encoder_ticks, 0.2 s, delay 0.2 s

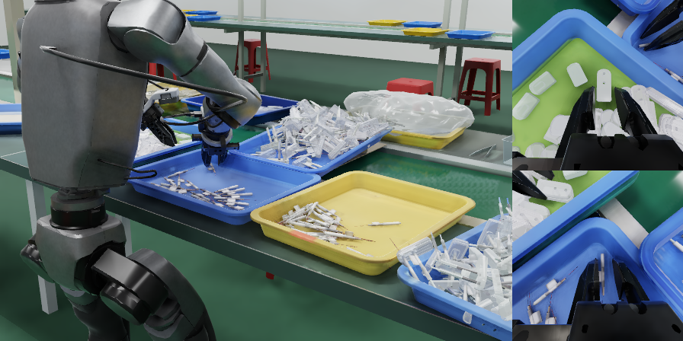R joints -54 -21 52 9 54 54 -7, 304 31 12, 35 47 -81, 79 -62 -1, 20. L joints -24 51 -14 -5 -15 47 -46, 306 162 34, 40 -50 -77, -76 -65 2, 27. Camera -565 -816 395, 73 61 -32, 64 -77 0
1429,1808,2635,2155,2661,2659,1964,20,1772,2633,1891,1996,1877,2577,1525,27

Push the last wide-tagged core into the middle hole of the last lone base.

1431,1812,2645,2166,2652,2645,1971,0,1775,2628,1883,2010,1884,2560,1530,0
